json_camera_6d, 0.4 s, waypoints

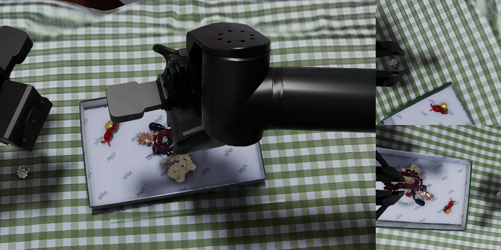R -20 4 809, -19 35 92, -25 -92 30, 15. L -308 12 837, 1 27 96, 94 32 -10, 27. Camera 904, 0 -30 -95
{"right": {"position": [-0.020, 0.004, 0.809], "rotation": [-0.948, 0.174, -0.268, -0.254, -0.920, 0.300], "gripper": 0.015}, "left": {"position": [-0.308, 0.012, 0.837], "rotation": [0.337, -0.908, 0.248, 0.942, 0.321, -0.102], "gripper": 0.027}}

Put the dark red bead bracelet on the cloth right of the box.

{"right": {"position": [0.126, 0.028, 0.804], "rotation": [-0.953, 0.184, -0.242, -0.252, -0.922, 0.294], "gripper": 0.000}, "left": {"position": [-0.308, 0.012, 0.837], "rotation": [0.337, -0.908, 0.248, 0.941, 0.322, -0.101], "gripper": 0.028}}
